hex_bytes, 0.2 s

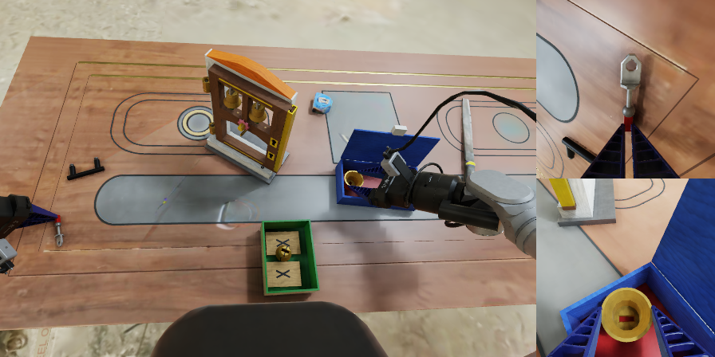R 294 672 332, -67 59 46, 56 -1 83, 52. L -448 706 214, 47 86 22, -74 51 -43, 9. Camera 723, 8 90 43, 100 -9 0

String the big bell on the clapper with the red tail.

800800800800800800E538027E78046847F3821FFF
